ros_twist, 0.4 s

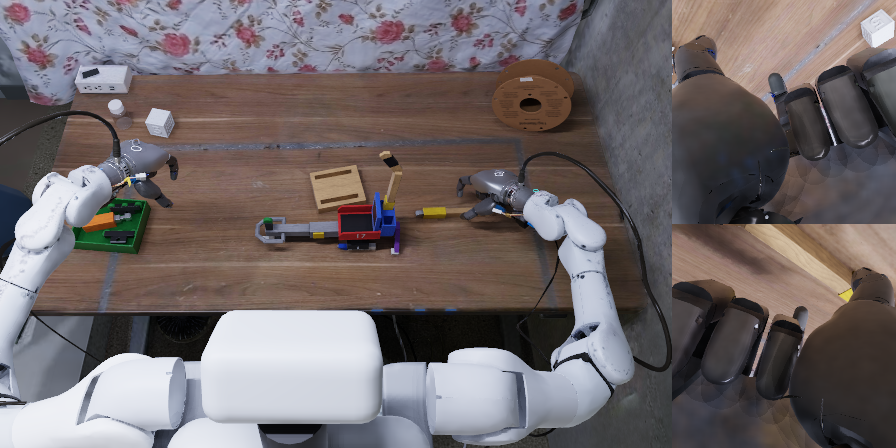R 575 -346 52, 3 26 -97, -100 -2 -3, 49, tips -59 -133 237, -56 -193 237, -23 -145 131, -4 -146 130, 13 -153 123. L 495 326 228, 0 0 -100, 100 2 0, 56, tips -67 140 220, -67 206 219, -29 158 121, -10 158 117, 5 162 110. Camera -166 -42 1252, 50 1 -87, 1 -100 0

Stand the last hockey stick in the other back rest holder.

right_twist: {linear: {x: 0.002, y: -0.010, z: -0.013}, angular: {x: -0.03, y: 0.00, z: 0.00}}
right_gripper: {position: 0.052}
right_thumb: {thumb_x: 0.000, thumb_y: 0.000, thumb_z: 0.000}
right_index: {index_x: 0.000, index_y: 0.000, index_z: 0.000}
right_middle: {middle_x: 0.000, middle_y: 0.000, middle_z: 0.000}
right_ring: {ring_x: 0.000, ring_y: 0.000, ring_z: 0.000}
right_little: {little_x: 0.000, little_y: 0.000, little_z: 0.000}
left_twist: {linear: {x: 0.000, y: 0.000, z: 0.000}, angular: {x: 0.00, y: 0.00, z: 0.00}}
left_gripper: {position: 0.059}
left_thumb: {thumb_x: 0.000, thumb_y: 0.000, thumb_z: 0.000}
left_index: {index_x: 0.000, index_y: 0.000, index_z: 0.000}
left_middle: {middle_x: 0.000, middle_y: 0.000, middle_z: 0.000}
left_ring: {ring_x: 0.000, ring_y: 0.000, ring_z: 0.000}
left_little: {little_x: 0.000, little_y: 0.000, little_z: 0.000}
